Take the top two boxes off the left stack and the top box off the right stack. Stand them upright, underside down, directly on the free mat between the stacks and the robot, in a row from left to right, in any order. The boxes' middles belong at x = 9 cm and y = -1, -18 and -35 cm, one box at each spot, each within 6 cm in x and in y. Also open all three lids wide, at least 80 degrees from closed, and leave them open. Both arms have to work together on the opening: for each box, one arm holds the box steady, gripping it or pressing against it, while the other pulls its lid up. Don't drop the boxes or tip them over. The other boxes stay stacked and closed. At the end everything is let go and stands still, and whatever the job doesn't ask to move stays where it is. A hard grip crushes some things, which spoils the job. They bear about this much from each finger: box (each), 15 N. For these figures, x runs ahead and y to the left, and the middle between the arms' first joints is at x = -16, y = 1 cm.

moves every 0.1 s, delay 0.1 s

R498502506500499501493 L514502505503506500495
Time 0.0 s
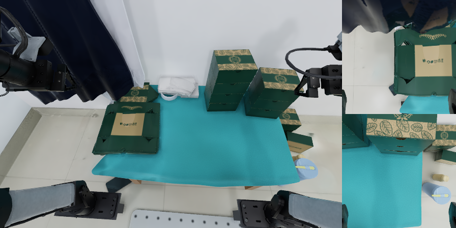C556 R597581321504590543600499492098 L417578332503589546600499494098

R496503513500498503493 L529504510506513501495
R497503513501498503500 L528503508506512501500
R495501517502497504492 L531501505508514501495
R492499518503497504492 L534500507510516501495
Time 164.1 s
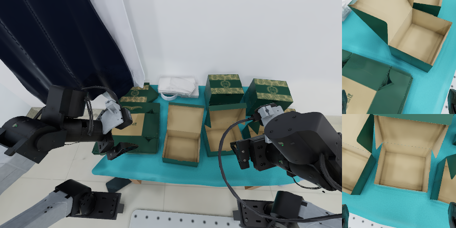C556 R551599295484579560597500525097 L467608309567568528534506406097

L501497501
hold
hold
hold
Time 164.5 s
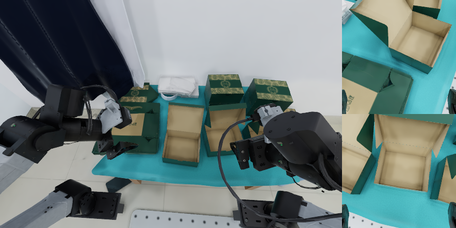C556 R551599295485579559597500525097 L467607309568567529533506406097

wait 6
R513502499500500500464 L514503497500499500470
R526504498500500500464 L528505493500499500470
R534508495499498499484 L534511489497497501485
R534507492500495500465 L532519489494494503469
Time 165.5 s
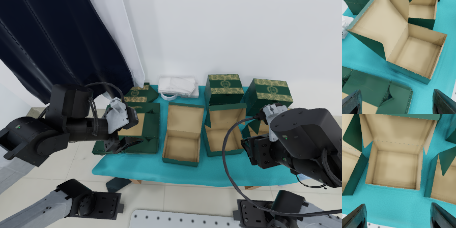C556 R557600296488579560598500520062 L475603308572563529528511405068

R531509492499492499465 L531525492492491505469
R527511491499490499484 L529527494492490505485
R523512492499487499480 L529527495493490506474
R519512494500484500480 L529525496495490506475
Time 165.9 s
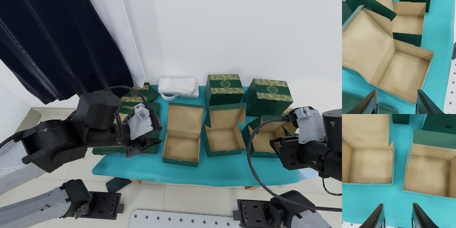C556 R574603294494580560600500510022 L490605304573563526526509404030

R515511498501481501492 L530521496496490505488
R513511503503479501493 L531516499498491503493
R513511509505479501494 L534510502499491502493
R515511511506480501500 L535507503500492502500
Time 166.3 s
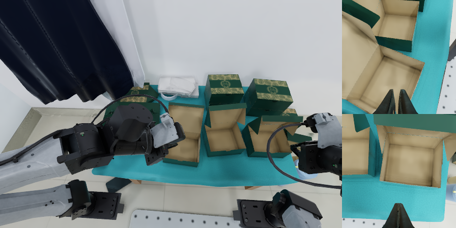C556 R586607292494582557600501509000 L502611300570567525527507404005

R517512513506483501500 L536507503500493502496
R518513515506486500500 L537507503500493501500
R520514516506488500500 L537506503500493501500
R517516521506491500500 L537507503500494501500
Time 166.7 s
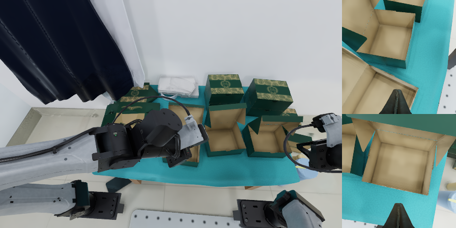C556 R595612295488582557598502518000 L516612299569567526529507405000

R513518526505493500500 L538506503500494501500
R508519527504495502500 L538507502500495501500
R500513517502497504500 L539507502500495501500
R494507508501498504500 L539507502501495501500
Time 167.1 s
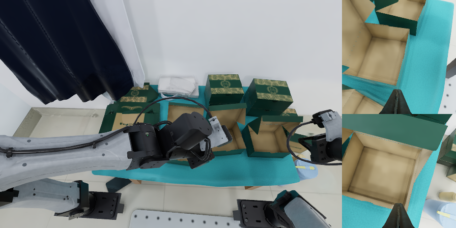C556 R603618302487580558597499523000 L529613298569567526530507405000

R492501504502498503500 L539507501501495501500
R493500504502498503500 L539508501501495501500
R493500504502498502500 L539509502501495501500
R493500504502498502500 L538511502500496501500
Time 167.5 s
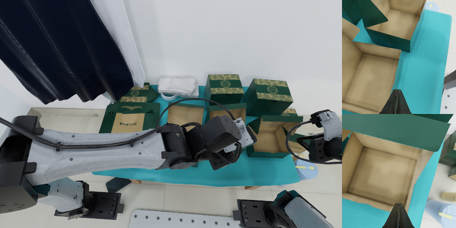C556 R603620303486580558597501523000 L545614298569567527530507405000

R494499503502499502500 L536517503500496502500
R496498502 L534521503500496503500
R498498502 L531523503500496503500
R499499501 L521520502500496503500
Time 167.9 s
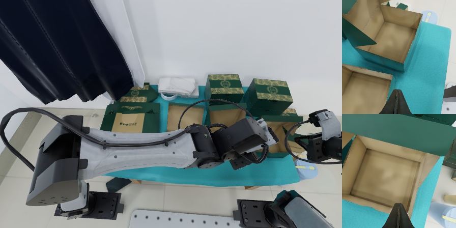C556 R601620304484580558597502524000 L559617298570566527531507405000

L514520503501496503500
L511520503501496502500
L510521503501496502500
L508521503500497502500
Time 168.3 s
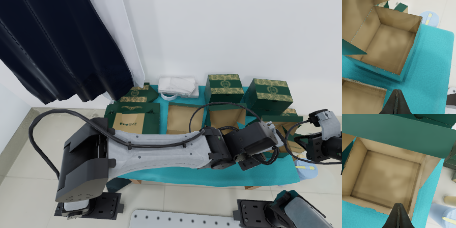C556 R601620304483579559597502524000 L565621298569567528531507405000

L507518502500497502500
L506514502501497502500
L506513502501497501500
L505514502501497501500
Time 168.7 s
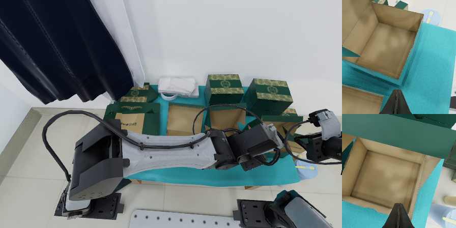C556 R601620304484579559597502524000 L568625299569567528531507405000

L505515502500497502500
L504515501500497502500
L502513501500497502500
L500511500500497502500
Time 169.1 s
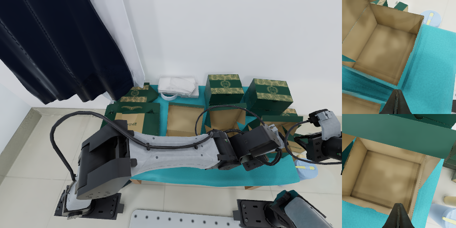C556 R601620304484579559597502524000 L570627299569567528531507405000

L500509500501497502500
L499509500501497502500
L499509500501497502500
L499510500500497502500
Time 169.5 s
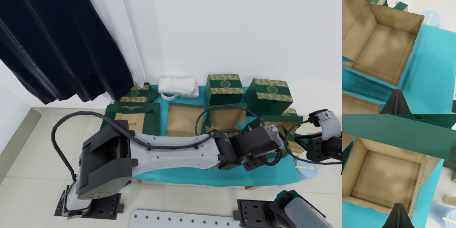C556 R601620304484579559597502524000 L570627299569567528531507405000

L499509501500497502500
L499505501
L499501501
hold
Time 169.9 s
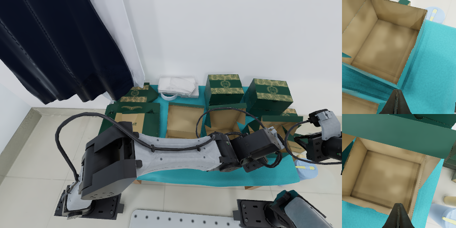C556 R601620304484579559597502524000 L570630299567568529533508406000

hold
hold
hold
hold
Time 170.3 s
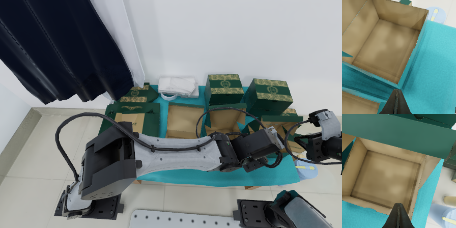C556 R601620304484579559597502524000 L570630300567568530534508406000

R499500503 L510507507501501498500
R499500507 L521514514502501496500
R499500509 L525519516502501497500
R500501508 L522521515
R500502509498502502500 L514518513
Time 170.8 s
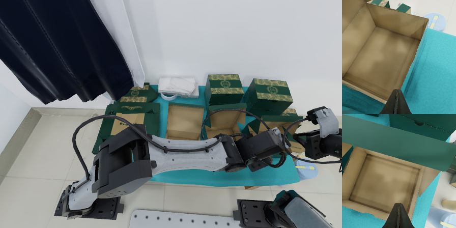C556 R601620307484578560597500526000 L577634301569565531534507406000

R501502509497502502500 L507515511
R501502510497502502500 L501515509
R502501510498502501500 L499515508
R503498513 L497514507
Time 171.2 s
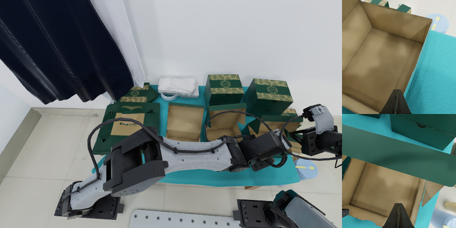C556 R600621309482579559596502526000 L580637302570564531535507407000

R504498516 L495514507500501503500
R504494525 L494514507500501503500
R505489533 L495513507500501503500
R506484538500503499500 L495514507500501503500
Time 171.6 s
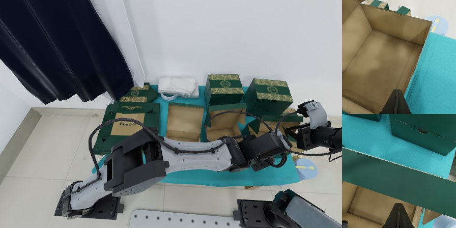C556 R599622315481579558596503527000 L581637302571563531535507407000

R506483539500504499500 L495513507500501503500
R505487538500505499500 L495513507500501503500
R505490539500505499500 L494513506500500503500
R505495538500504499500 L495512504500500503500
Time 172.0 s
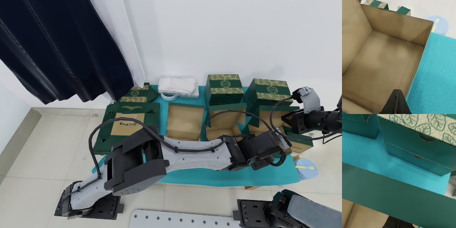C556 R599620326481580557596503528000 L581638304571563531534508406000

R505497535500504499500 L496509498
R505496528501504499500 L497507494
R506494518501504499500 L497507495
R506491512501503499500 L497506495
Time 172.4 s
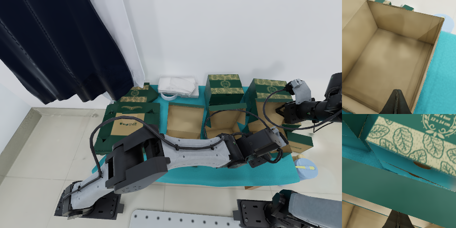C556 R598622334482580557596503527000 L580639305570564532535508407000

R506490507 L497506495
R506491504 L497506496
R506491499 L497506497
R506491495 L497506497
R505491495 L497506497
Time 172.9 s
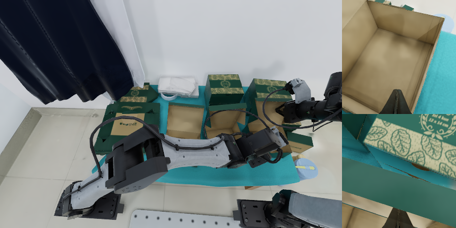C556 R598622335482580557597503525000 L580639305570564532535508407000

R505492494 L497506497
R505495491 L497506498
R505497489 L497506498
R504498488 L497506498
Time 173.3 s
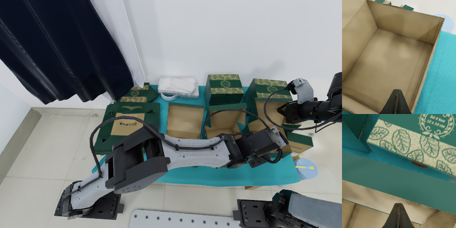C556 R599620333483580558597502525000 L580639305570564532535508407000

R503498490 L497506498
R502498493 L497506498
R502498495 L497506498
R502499496 L497506498
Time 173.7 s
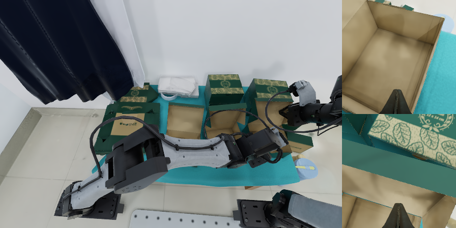C556 R599620331484580558597501525000 L580639305570564532535508407000

R503499497 L497505498
R502499497 L497506498
R502499497 L497506498
R502499498 L497506498
L497506498
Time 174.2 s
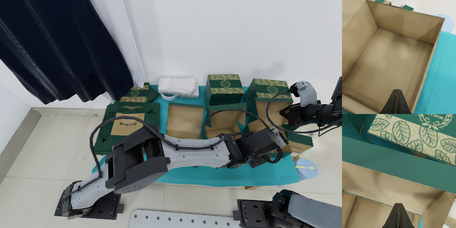C556 R599619330484580558597502525000 L580639305570564532535508407000

L497506498
L497505498
L497506498
L497505498
L497506497
R500498495 L497502498
R499497490 L497498498
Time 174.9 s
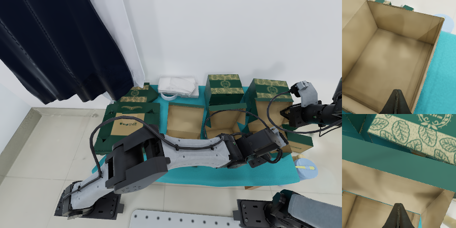C556 R599619330484580558597502525000 L580639305570563532535508407000

R500494485 L498492498
R501492483 L498488498
R503490481 L500483498
R503488480 L502478499
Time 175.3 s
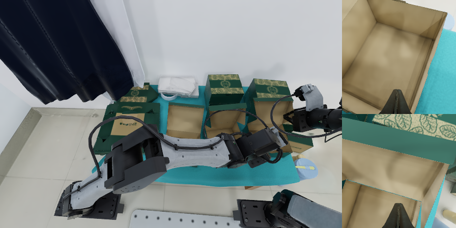C556 R600617324484580557597503524000 L579639305569565531534509407000

R503485479 L504470499
R504482479502498499500 L506462500500500496500
R506477480503498498500 L507453500501500495500
R508471482505497497500 L509444500501500493500
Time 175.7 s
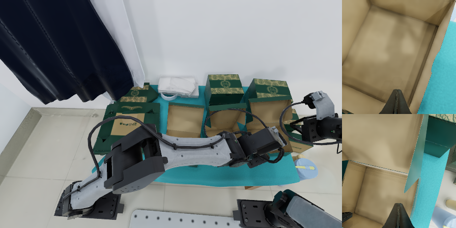C556 R600615314482582555597506522000 L577639305564570531534510406000

R511466486507497496500 L512435501502500491500
R512464487507496495500 L515425502503500488500
R509472495506496495500 L518426503503500485500
R506480503506495494500 L518432503503500485500
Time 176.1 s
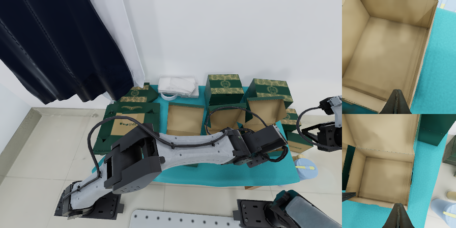C556 R602609306482581555597508521000 L575637304560574530533510406000

R504486506505496496500 L516438502503500486500
R504488505504498497500 L516438502503500486500
R504488505503499497500 L516439502503500486500
R504488505503499497500 L516440502503500486500
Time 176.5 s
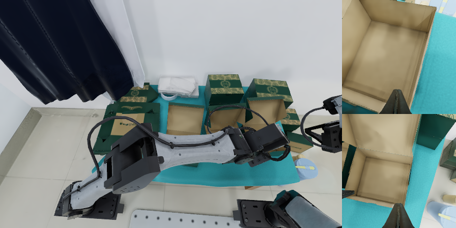C556 R602607306482580557597505524000 L576635305561574530533510406000

R503491504 L513447502503500487500
R501496503 L508459501502500490500
R501499502 L504476500501500494500
L502493499
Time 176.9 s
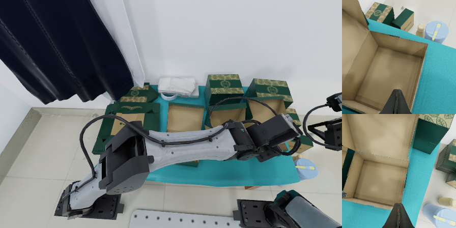C556 R603605306483579559597502525000 L579622305568566531534509407000

L501504499
L501506499
L501506499
L501505499
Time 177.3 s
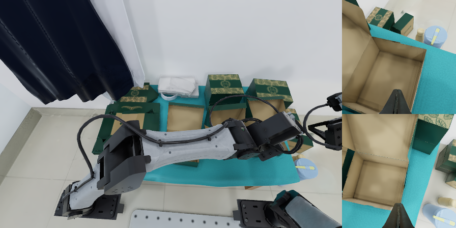C556 R603605307483579559597502525000 L579620305569565532535509407000

L500505499
L500505499
L500505500
L500506500
L500505500
L500505500
R502496500500501500520 L498492494
R504493500500500501520 L496478488
R505491499500500501512 L494464483
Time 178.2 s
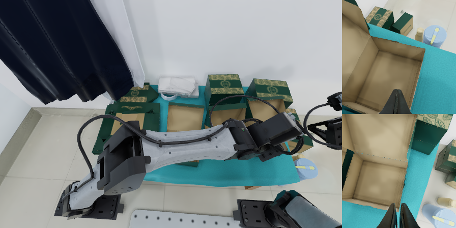C556 R603604307484579559597502525006 L579620305569565531534509406000

R505492498499500501520 L486455485500499498514
R505491498500500500520 L476450489501498497508
R505491498500500500510 L468447494501497496500
R505491497500500500520 L458461498501497498506
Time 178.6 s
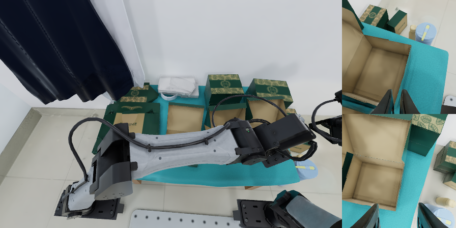C556 R606601307484579559597502524038 L576611298568567528532507406008

R505492497500499500520 L453479501501497501509
R505492498500499500509 L451492503501497503505
R505492498500499500520 L450494505500497503511
R505491498500499500520 L449492507500497502510
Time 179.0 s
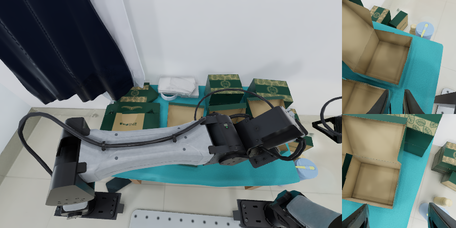C556 R608597307484579559597502524063 L563604296568567528532507406017

R505491498500499500510 L449490510501497501505
R505491498500499501521 L449490510501497501510
R505492498499500501520 L449492508501498501510
R505492498500500500509 L449494507500498502505
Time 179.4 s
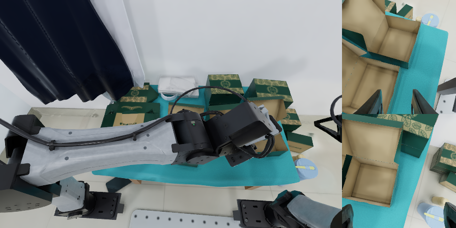C556 R610594307483579559597502524092 L548601297567568530535507407032

R503495498 L449496506500499502511
R501498497 L449497506500499503511
R500501497 L448499505500500504505
R499501498 L448501505500499504510
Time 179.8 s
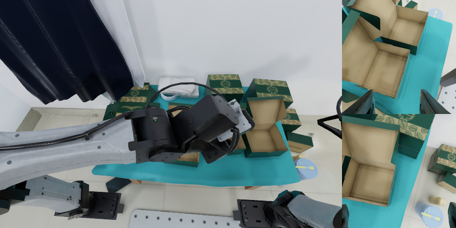C556 R611592307484579560597501524097 L533597298566568531537507407044

R499501498 L449502505500499504510
R499501498 L449503506500499504505
L450504507500499504509
L450506507499498504509
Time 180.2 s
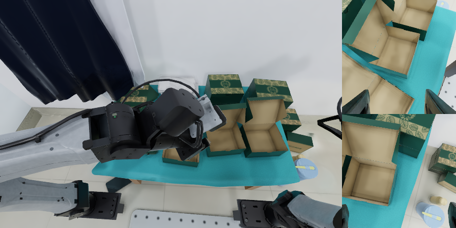C556 R611592307484579559597502524097 L520596300564569532539507408053

L450507506499498504505
L450508505499498504510
L451508505499499504510
L452508505499499504505
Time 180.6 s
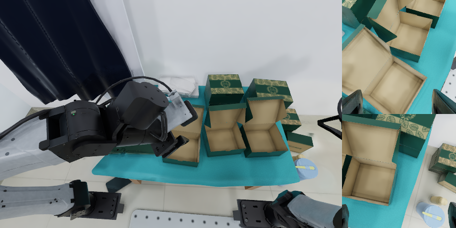C556 R611592306483579559597502525097 L504595303562571534543506410067

L452509504499499504509
L452510503499499504509
L453509503499500504505
L454510502499500504510
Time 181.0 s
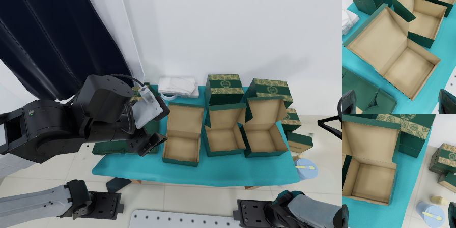C556 R611592306483579559597502525097 L487594306558572537548506413079

L456510502499501504509
L459510500498501504500
L472510498499503503500
L478510497499504502509
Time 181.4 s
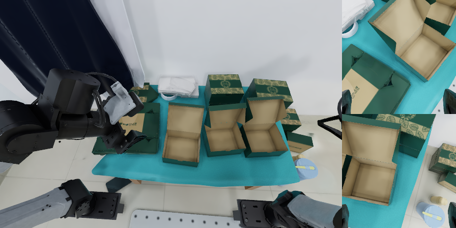C556 R611592306483579559597502525097 L472594309555573540553507415088

L479511497498504503509
L479511497498503503505
L483509497498503502500
L486508496499503501500
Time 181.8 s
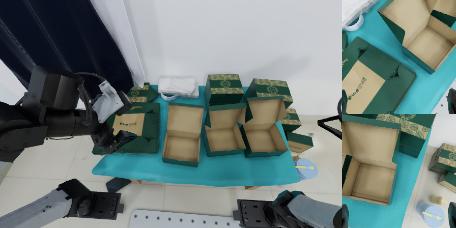C556 R611592306483579559597502525097 L466594310553574540554507416097

L488508496499503501500
L489508496499503501500
L490509496498503502500
L490508496498503502500
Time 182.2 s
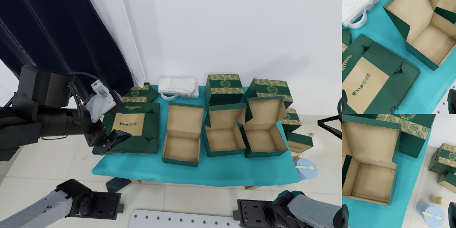C556 R611592306483579559597502525097 L462594310553574540554507416097

L491507496498502501500
L494506497
L497505496
L498505496
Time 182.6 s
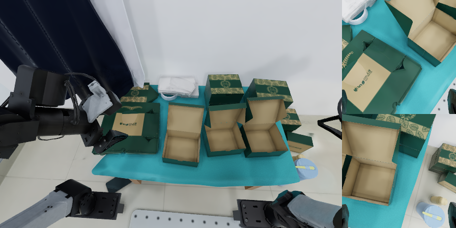C556 R611592306483579559597502525097 L460595310553575540554507416097

L498505496
L497505496
L497506496
L498505497
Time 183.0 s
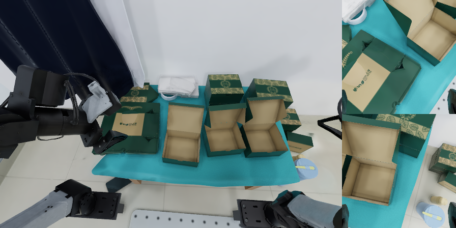C556 R611592306483579559597502525097 L459595310553575539553506415097

L499505497
L499505498
L500504499
hold
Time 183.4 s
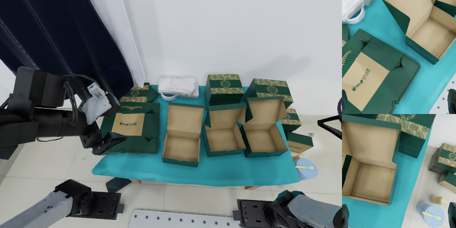C556 R611592306483579559597502525097 L459596309554575538552506415097

hold
hold
hold
hold
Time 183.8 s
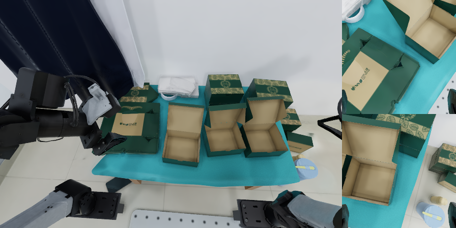C556 R611592306483579559597502525097 L459596309553576538552506415097

hold
hold
hold
hold
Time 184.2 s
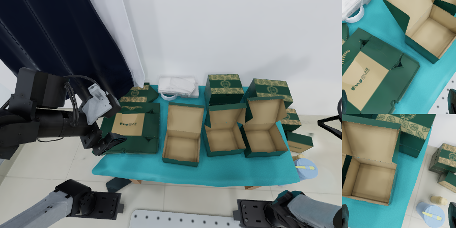C556 R611592306483579559597502525097 L459596309553576538552506415097

hold
hold
hold
hold
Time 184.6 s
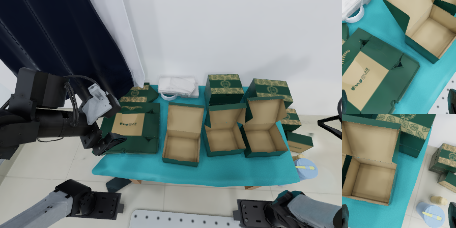C556 R611592306483579559597502525097 L459596309553576538552506415097

hold
hold
hold
hold
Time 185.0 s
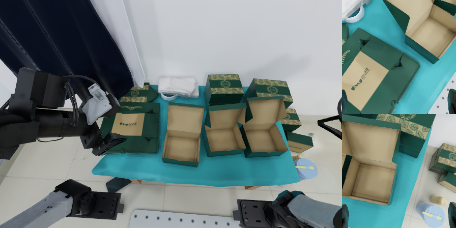C556 R611592306483579559597502525097 L459596309553576538552506415097

done
